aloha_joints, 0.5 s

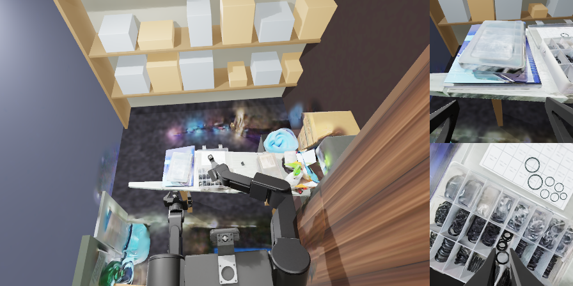R joints -61 11 84 -73 -67 -37 58, 540 5 63, 35 15 -92, 42 -91 1, 15. L joints -5 -5 0 104 4 0 -32, 440 216 60, 92 -2 -39, -3 -100 -1, 99. Camera -86 23 1335, 55 -2 -83, -8 -100 -3
[-0.090, -0.079, 0.002, 1.816, 0.067, -0.003, -0.555, 0.99, -1.058, 0.191, 1.459, -1.281, -1.169, -0.648, 1.016, 0.15]

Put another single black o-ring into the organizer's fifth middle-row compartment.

[-0.090, -0.079, 0.002, 1.816, 0.067, -0.003, -0.555, 0.99, -1.029, 0.160, 1.442, -1.265, -1.164, -0.752, 1.008, 0.10]
